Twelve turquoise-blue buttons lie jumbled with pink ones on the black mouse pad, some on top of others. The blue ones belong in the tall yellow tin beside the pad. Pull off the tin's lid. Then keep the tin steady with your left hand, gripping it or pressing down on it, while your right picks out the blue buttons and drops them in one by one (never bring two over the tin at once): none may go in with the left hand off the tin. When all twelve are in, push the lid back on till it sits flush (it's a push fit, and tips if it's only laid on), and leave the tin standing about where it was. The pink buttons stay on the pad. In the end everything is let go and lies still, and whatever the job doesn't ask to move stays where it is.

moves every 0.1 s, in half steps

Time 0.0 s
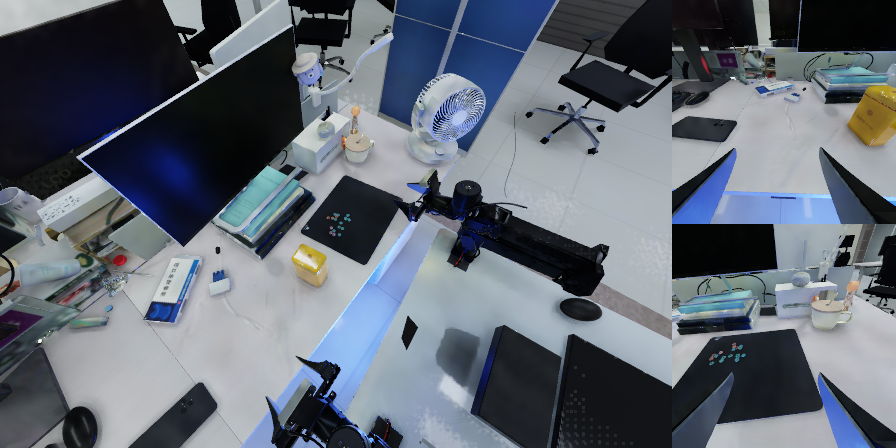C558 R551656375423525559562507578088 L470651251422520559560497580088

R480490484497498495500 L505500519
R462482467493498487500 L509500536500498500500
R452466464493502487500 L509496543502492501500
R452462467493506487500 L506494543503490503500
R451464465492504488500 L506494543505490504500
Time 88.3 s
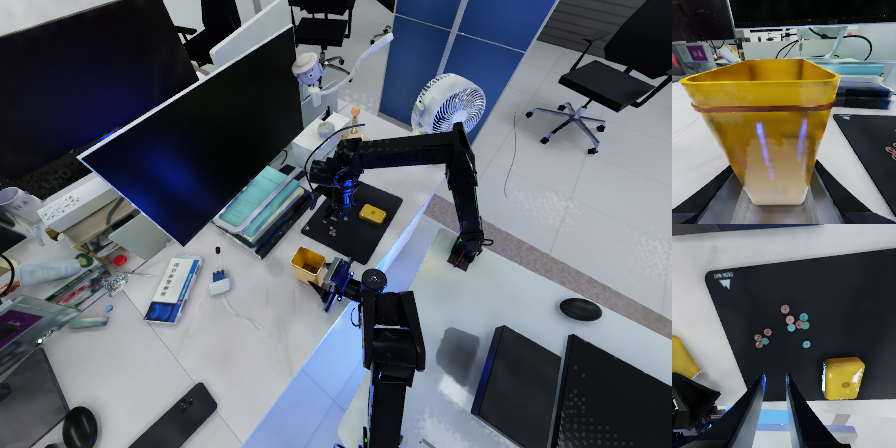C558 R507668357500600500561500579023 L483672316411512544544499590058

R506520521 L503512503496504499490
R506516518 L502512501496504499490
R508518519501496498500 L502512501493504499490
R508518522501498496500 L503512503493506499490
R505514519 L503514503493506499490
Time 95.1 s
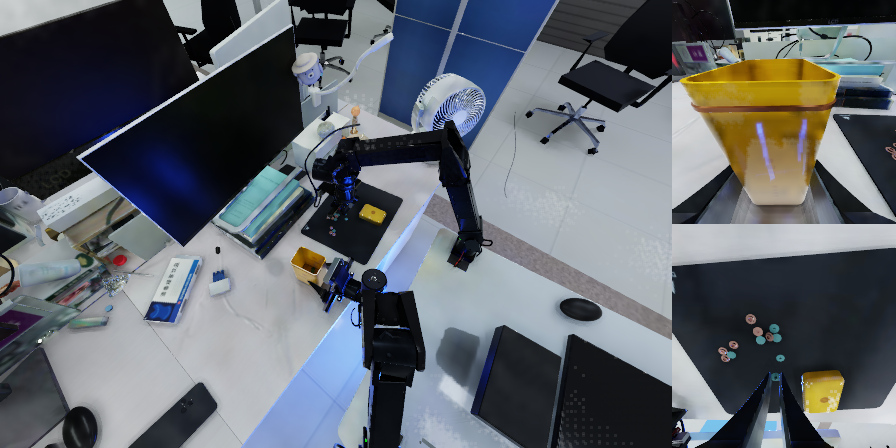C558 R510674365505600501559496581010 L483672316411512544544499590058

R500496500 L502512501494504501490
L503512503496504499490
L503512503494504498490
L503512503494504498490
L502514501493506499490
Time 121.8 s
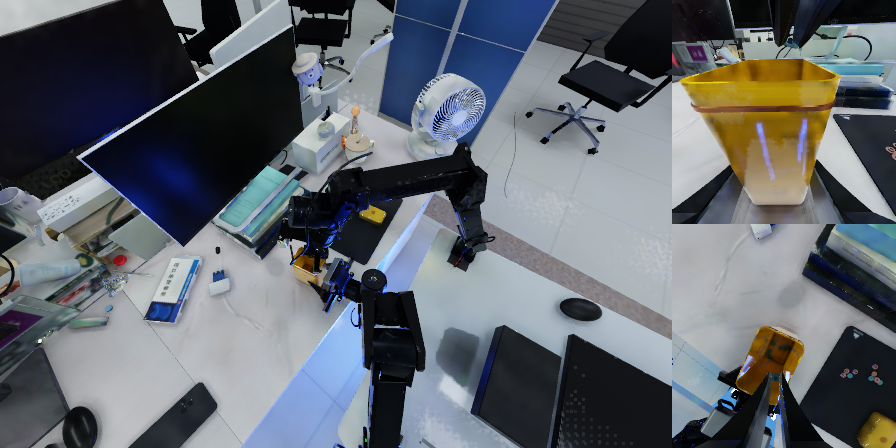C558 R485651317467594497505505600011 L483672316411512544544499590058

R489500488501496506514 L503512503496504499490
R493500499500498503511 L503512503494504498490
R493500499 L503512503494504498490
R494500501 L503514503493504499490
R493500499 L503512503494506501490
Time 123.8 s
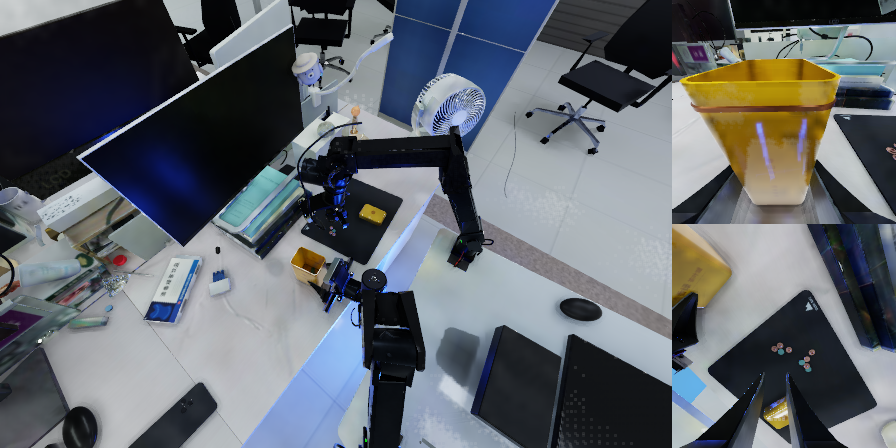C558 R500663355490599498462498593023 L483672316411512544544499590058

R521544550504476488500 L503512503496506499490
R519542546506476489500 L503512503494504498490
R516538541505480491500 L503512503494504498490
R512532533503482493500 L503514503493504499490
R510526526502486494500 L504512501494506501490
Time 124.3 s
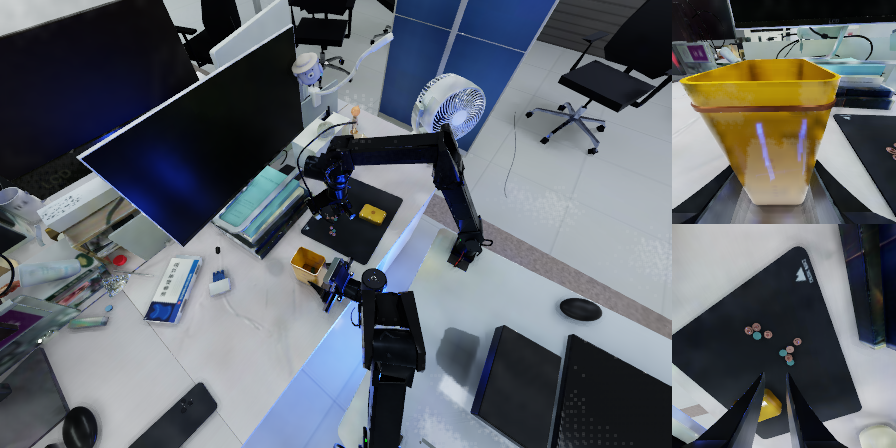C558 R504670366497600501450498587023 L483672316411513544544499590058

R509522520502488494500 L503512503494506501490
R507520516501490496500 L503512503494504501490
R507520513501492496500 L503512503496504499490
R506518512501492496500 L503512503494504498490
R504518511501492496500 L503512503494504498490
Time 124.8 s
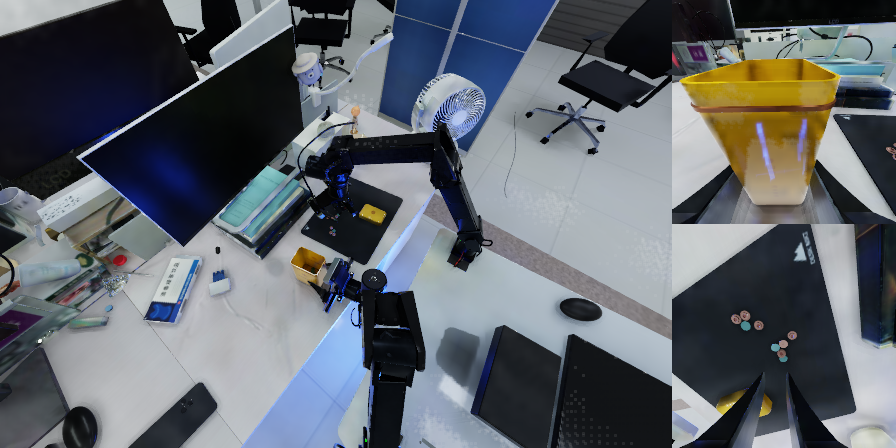C558 R506673370500600502445498584023 L483672316411513544544499590058

R504516511500492497500 L503514503493506499490
R504514511500494497500 L503514503494506501490
R503512505 L503512503494506501490
R503512503 L503512503496504499490
R501510498 L503512503494504498490
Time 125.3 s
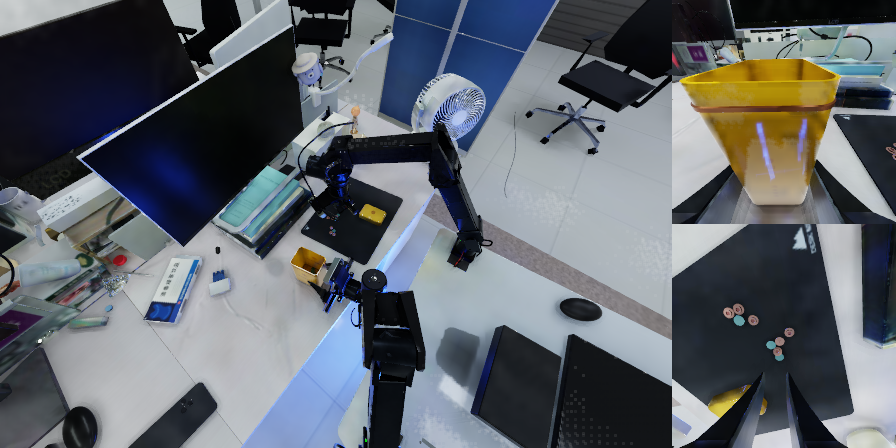C558 R507674372500600503443498582023 L483672316411512544544499590058

R501508498 L503512503493504499490
R501508498 L503514503493506499490
R501508498 L503512503494506501490
R501508498 L503512503496506499490
R501508498 L503512503496504499490
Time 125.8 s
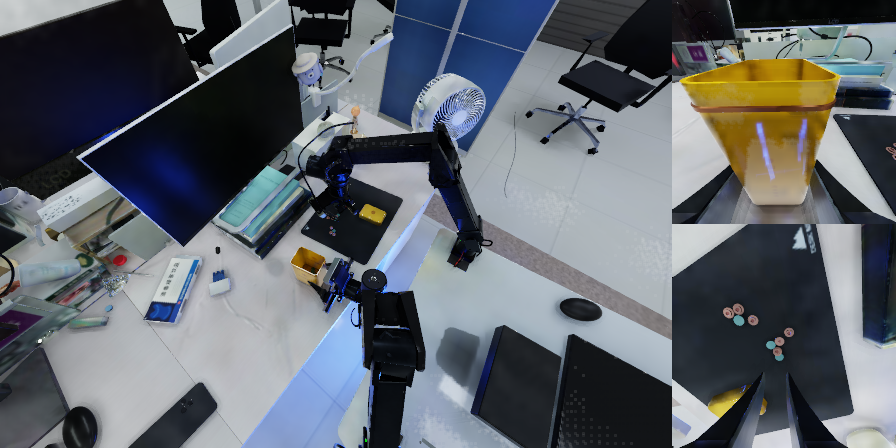C558 R507674372500600503443498582023 L483672316411512544544499590058

R501508498 L503512503496504499490
R501506498 L503512503493504499490
R501504498 L503512503493506499490
L503512503493506499490
L503512503496506499490
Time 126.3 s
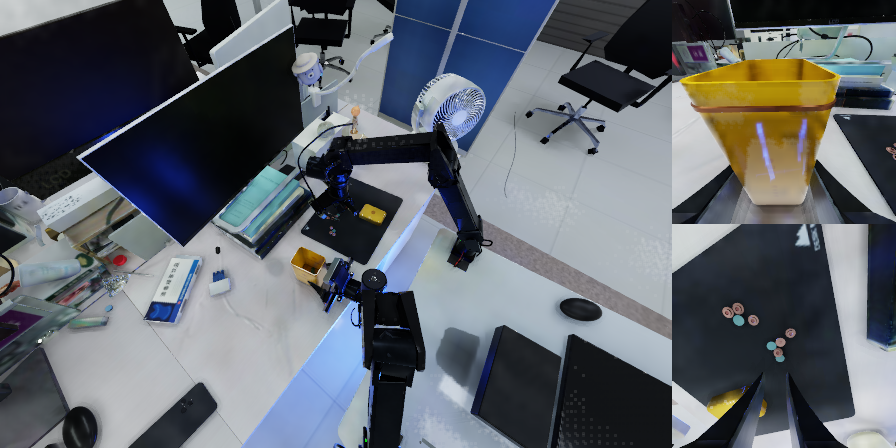C558 R507675372501600503443498582023 L483672316411512544544499590058

L503512503494504501490
R499526502498494499500 L503512503494504501490
R498550506498488499500 L503512503496504499490
R498540506500490500500 L503512503494506498490
R496518502 L503512503494506498490
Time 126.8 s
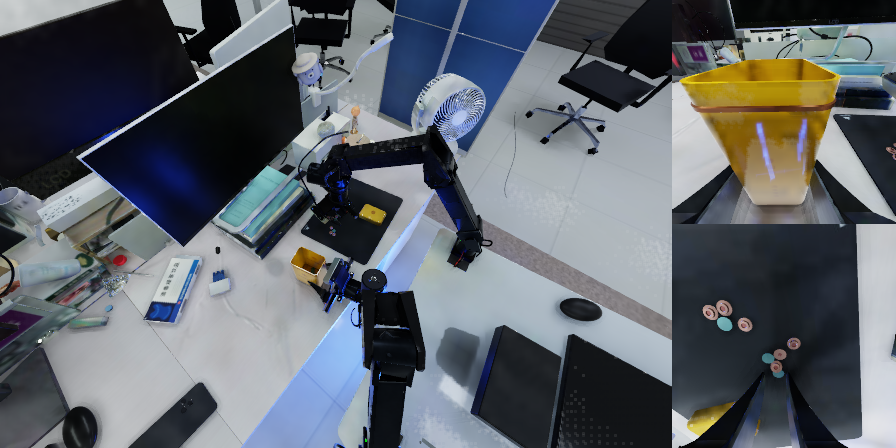C558 R507682373502600502439500579023 L483672316411512544544499590058

R494508501 L503512503493504499490
R494506501500500503482 L503512503494504501490
R494504501500500503482 L503512503494504501490
R499504494497500500492 L503512503496506499490
R499504494 L503512503494506498490
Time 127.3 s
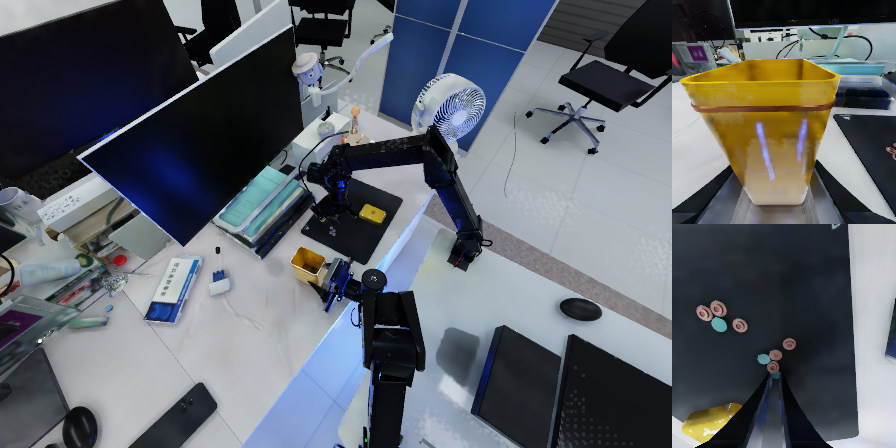C558 R507682373501600503438498579010 L483672316411512544544499590058

R501504496 L503512503496504499490
R501504496 L503512503493504499490
R504500501 L503512503494504501490
R509496508 L503514503494506501490
R507462501 L503512503496506499490
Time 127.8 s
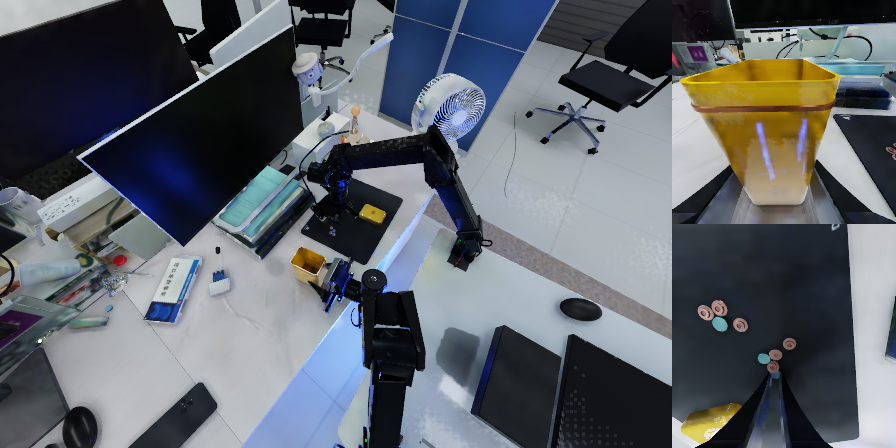C558 R507682374501600502438499579010 L483672316411512544544499590058

R505430497 L503512503494504498490
R501440496 L503512503494504498490
R502470494 L503514503493504499490
R505494497 L503512503494506501490
R501496498 L503512503494506501490
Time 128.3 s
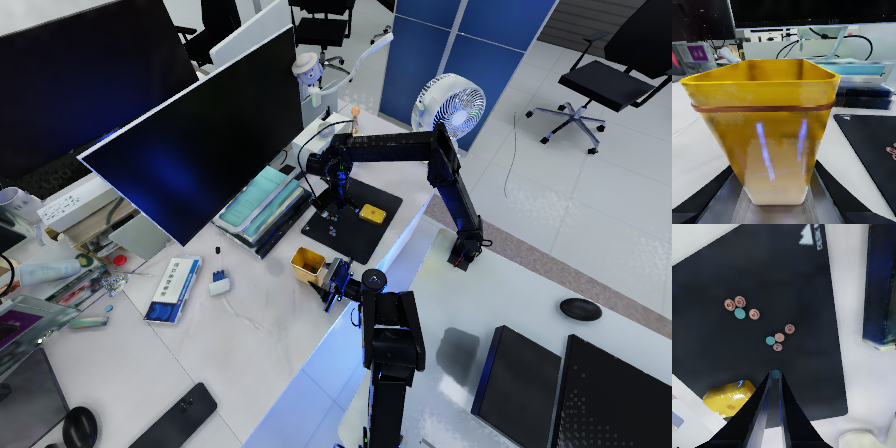C558 R507674373501600502438499579010 L483672316411512544544499590058

R501496498 L503512503496506499490
R501496498 L503512503494504498490
R501496498 L503512503494504498490
R501496498 L503514503493504499490
R501496498 L503512503494506501490
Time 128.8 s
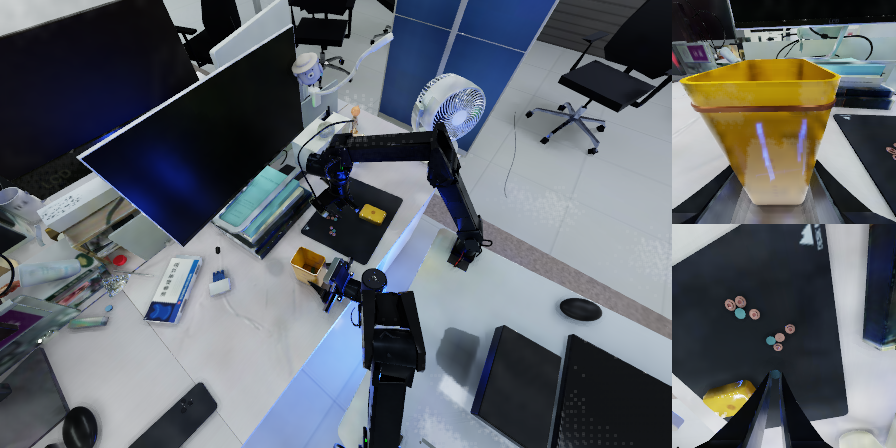C558 R507674373501600502438499579010 L483672316411513544544499590058

R501496498 L503512503494506501490
L503512503496506499490
L503512503496504499490
L503512503496504499490
L503512503493504499490
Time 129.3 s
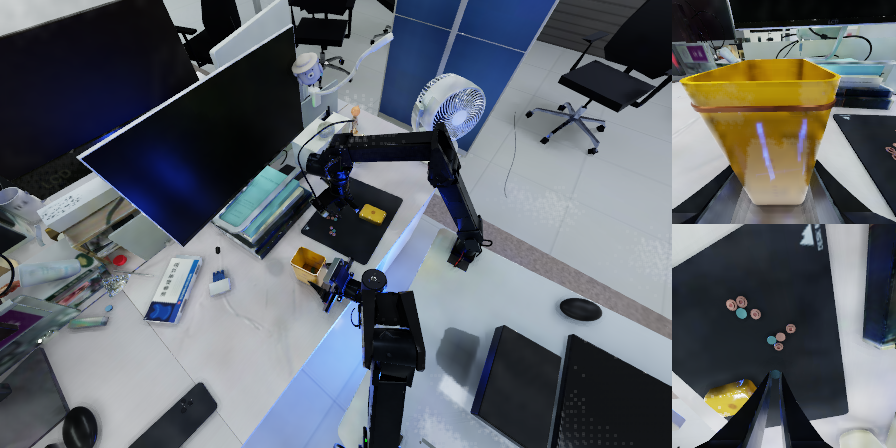C558 R507673373501600502438499579010 L483672316411512544544499590058

L503512503493504499490
L503514503493506499490
L502512501496506499490
L503512503496506499490
L503512503493504499490
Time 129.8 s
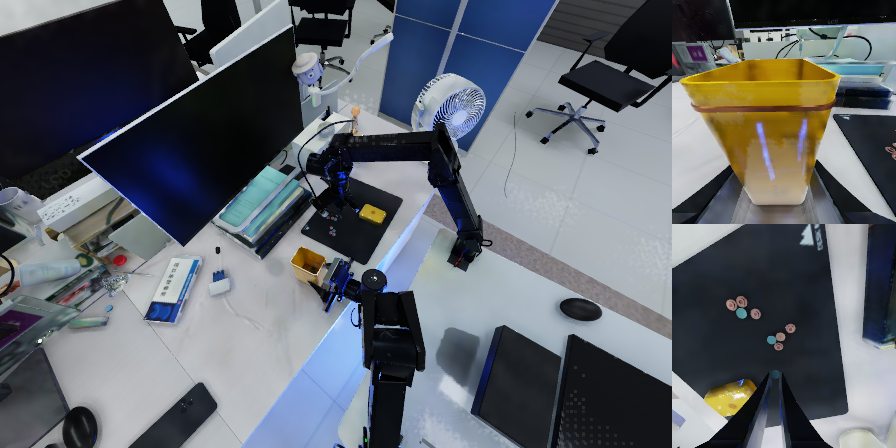C558 R507673373501600502438499579010 L483672316411512544544499590058

L502512501493504499490
L502514501493504499490
L504512501496504499490
L503512503496504499490
R490484477496510505490 L502512501494504501490
R481470454494522508490 L503512503493506499490
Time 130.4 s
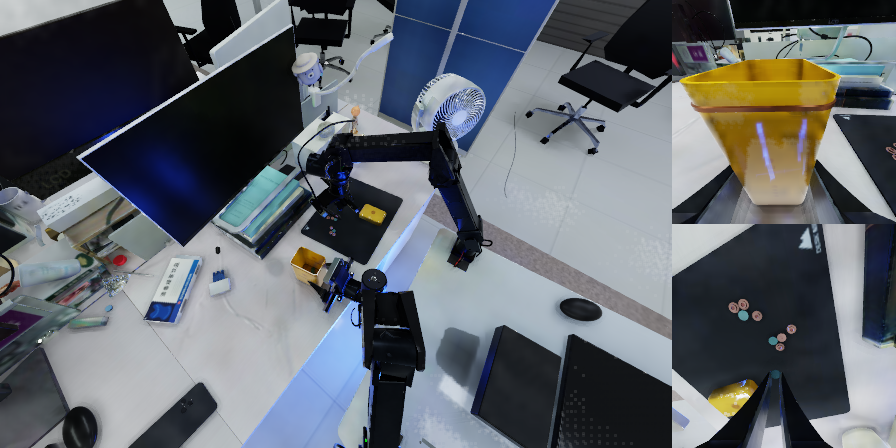C558 R507672371500600502441499581010 L483672316411512544544499590058

R473456432490530512491 L503512503494506498490
R468452425490536515491 L503512503494504498490
R468450425489540517491 L503512503494504501490
R466450424487540516491 L503512500494504501490
R464450424487540516491 L503512503494506501490
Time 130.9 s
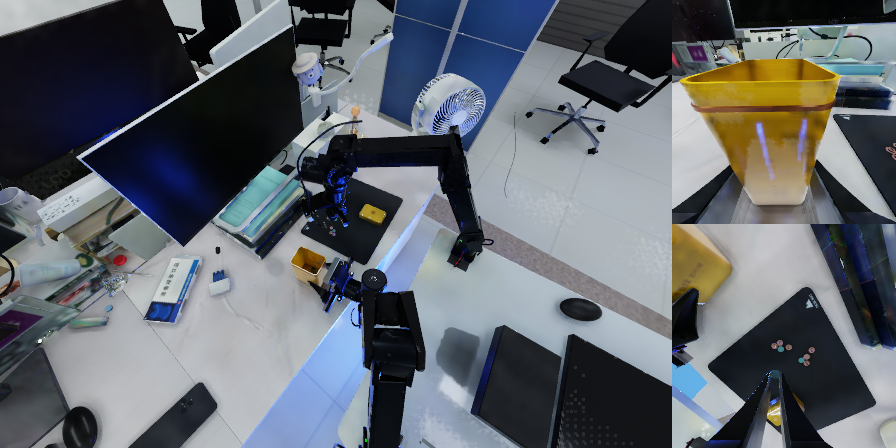C558 R499661353489599497466499594010 L483672316411512544544499590058

R465450425487540516491 L503512503496506499490
R468456428489538514491 L503512503494504498490
R469460434489536514491 L502512501494504498490
R475470451491528511491 L503514500493504499490
R472476452493526512491 L503514500494504501490
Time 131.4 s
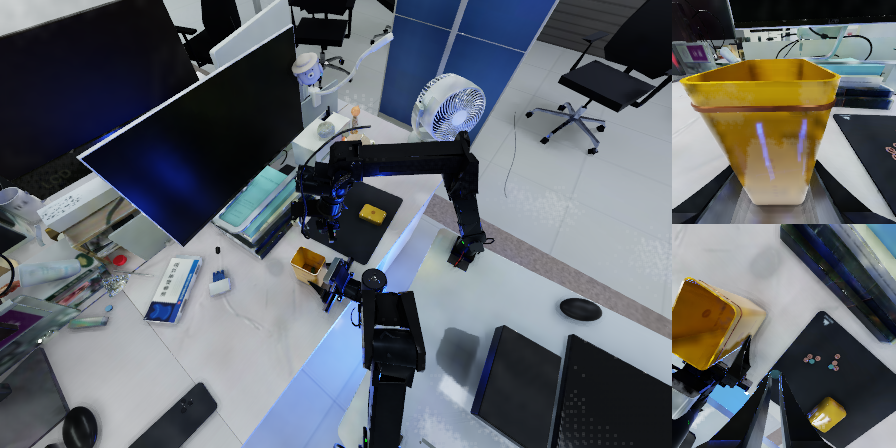C558 R493653336480598495490503599010 L483672316411513544544499590058

R469480444491530514491 L503512503494504501490
R469482446494524513490 L503512503496506499490
R467488445494526513490 L503512503494506498490
R464494443494530513490 L502512501496504499490
R469498449493526512490 L502514501493504499490
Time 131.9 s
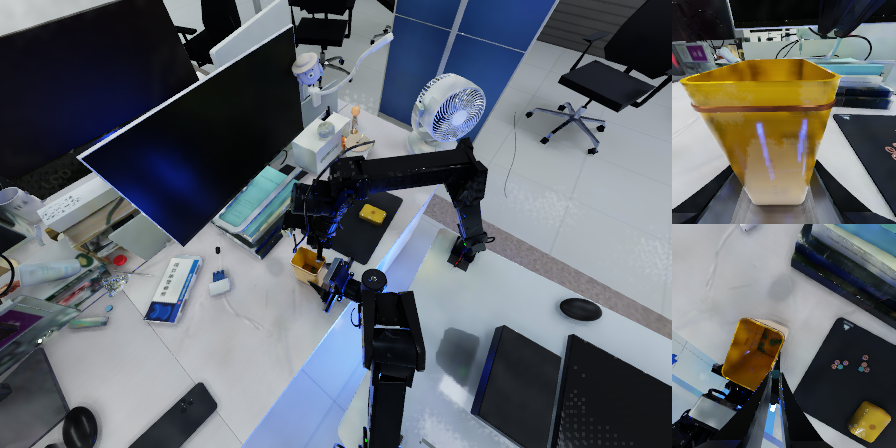C558 R487650321470595495509508599010 L483672316411513544544499590058

R472504459494522511490 L502512501494504501490
R474508469495520509490 L503512503494504501490
R481508482498514506514 L503512503496504499490
R486506491500506503514 L503512503494504498490
R490504502500504503511 L503512503494504498490
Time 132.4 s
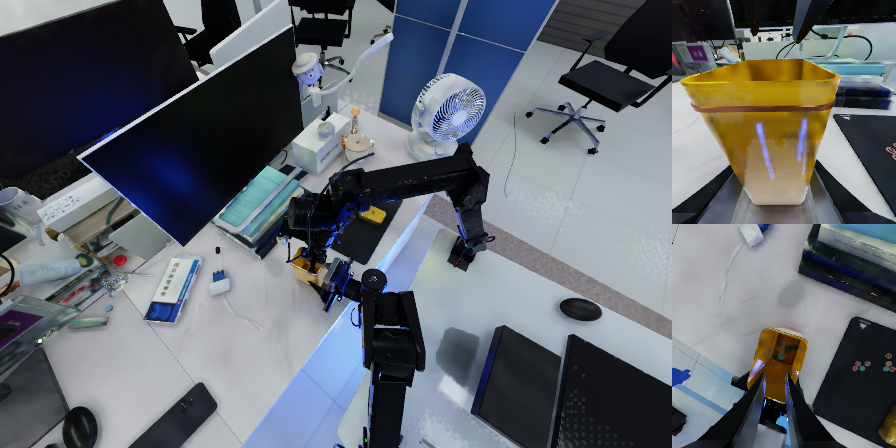C558 R484650315466594496519511598022 L483672316411513544544499590058

R490504502 L503514503493506499490
R492504501 L503512500494506501490
R492500501 L504512501494506501490
R492500501 L503512503494504501490
R500498523500510497500 L503512503496504499490
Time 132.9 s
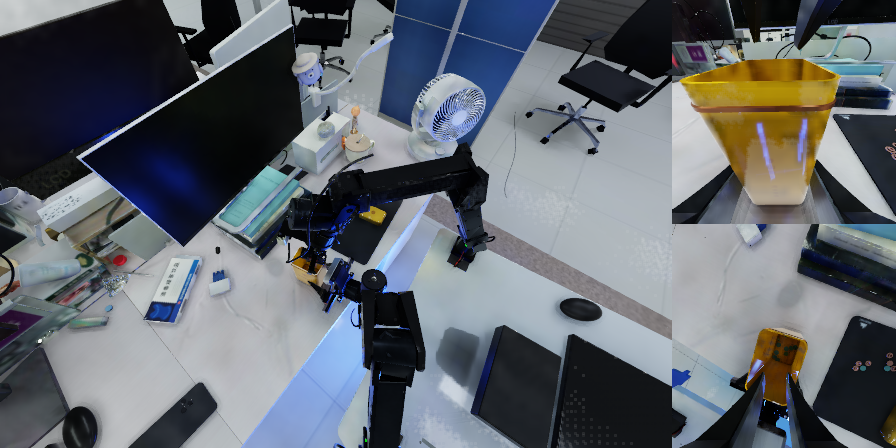C558 R485651316467594496520511597023 L483672316411512544544499590058

R508496545498518493500 L503512503496504499490
R517500565498528490500 L503512503494504498490
R520504573497532487500 L502512501493504499490
R515500548496522492500 L502514501493504499490
R515508548498522490500 L503512503494504501490
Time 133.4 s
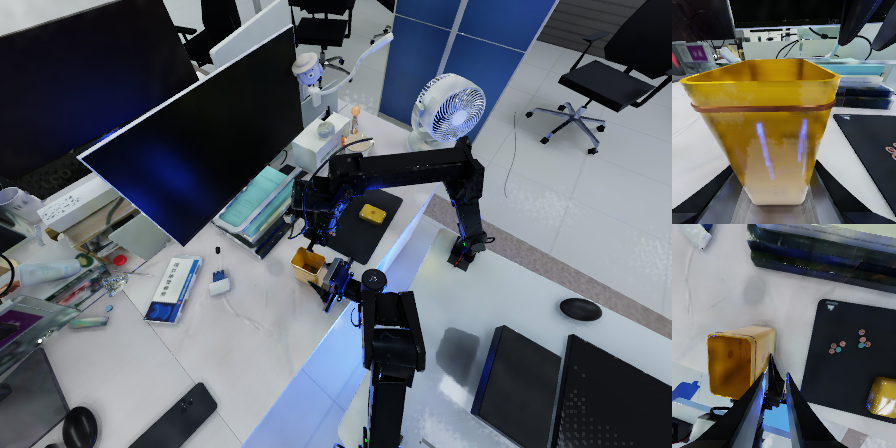C558 R489651329475597500540510591023 L483672316411513544544499590058

R517516555496526489500 L503512503494504501490
R515514545496522492500 L503512503496506499490
R515524545496524492500 L503512503496506499490
R516532547498528490500 L503512503496504499490
R510526539498522493500 L503512503494504498490
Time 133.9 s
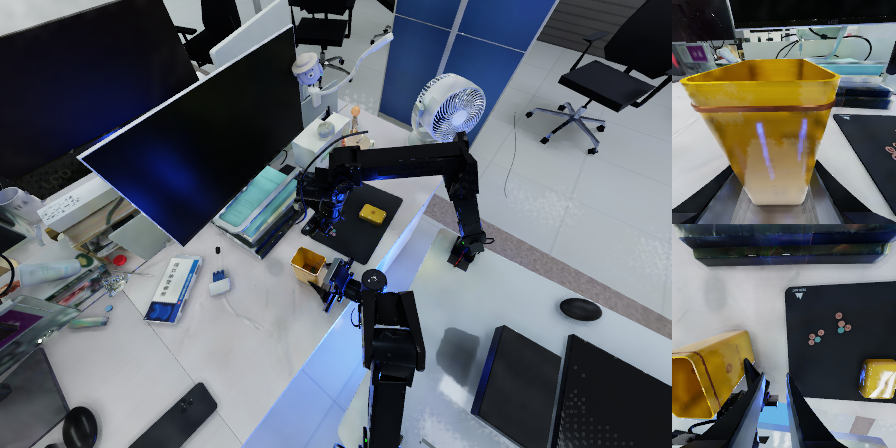C558 R494656340485599502558507581023 L483672316411512544544499590058

R509530543498524493500 L503512503493504499490
R511542547496526489500 L503512503494504501490
R508536538498522490500 L503512503494504501490
R510538542498524490500 L503512503496506499490
R515544545497526487500 L503512503494506498490
